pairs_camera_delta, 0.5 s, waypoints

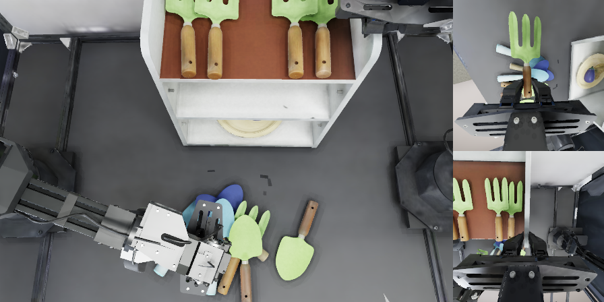R 201 -168 465, 3 -3 100, 100 2 -3, 11. L -47 167 650, -11 12 99, 18 -97 14, 20. Camera 791, -2 -31 -95

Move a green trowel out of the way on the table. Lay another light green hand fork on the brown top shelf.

R: grip=-11 | L: position x=+8 y=-18 z=-25 rotation rx=+0.8 ry=-13.4 rz=-32.7 grip=-20
